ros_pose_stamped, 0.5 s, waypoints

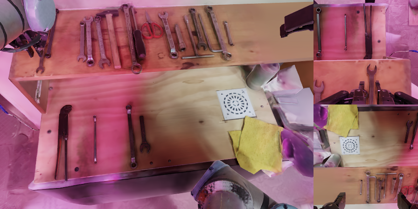R 375 -372 583, 48 1 -87, 2 100 3, 88. L 573 271 348, 0 0 -100, 4 100 0, 21. Camera 71 1 902, 45 -13 -88, -14 -99 7
right_pose: {position: {x: 0.3751, y: -0.3721, z: 0.5830}, orientation: {x: 0.014, y: 0.968, z: 0.011, w: 0.250}}
right_gripper: {position: 0.0876}
left_pose: {position: {x: 0.5728, y: 0.2712, z: 0.3476}, orientation: {x: 0.021, y: 1.000, z: -0.001, w: 0.001}}
left_gripper: {position: 0.0207}

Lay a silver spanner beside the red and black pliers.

left_pose: {position: {x: 0.5885, y: 0.2775, z: 0.2960}, orientation: {x: 0.021, y: 1.000, z: 0.000, w: 0.001}}
left_gripper: {position: 0.0209}
